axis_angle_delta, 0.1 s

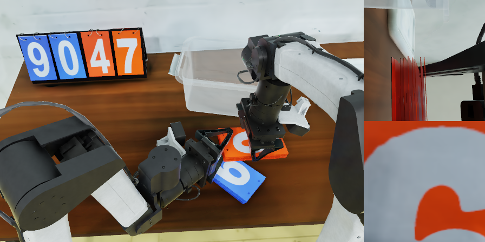R 291 -139 116, -5 10 -99, -99 -15 3, 75. L 280 -74 124, 69 -72 -10, 3 -11 99, 74. Camera -118 -8 700, 63 3 -78, 2 -100 -3

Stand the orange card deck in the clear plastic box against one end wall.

right position: -0.2 -0.3 0.2; rotation: 0.35 -0.82 -0.45 1.1; gripper: 6.3
left position: 0.4 -0.7 0.0; rotation: -0.09 0.83 0.55 0.3; gripper: 7.3
